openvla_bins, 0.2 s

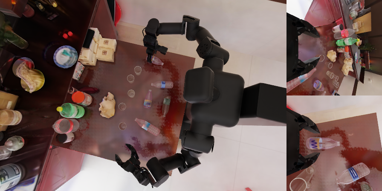R 78 -319 1374, 10 27 96, -44 87 -19, 84. L -144 351 1061, -59 -44 68, 70 -70 15, 85. Camera 1349, 0 -17 -99

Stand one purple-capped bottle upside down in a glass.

128 131 139 127 128 128 207 133 119 132 124 131 138 208
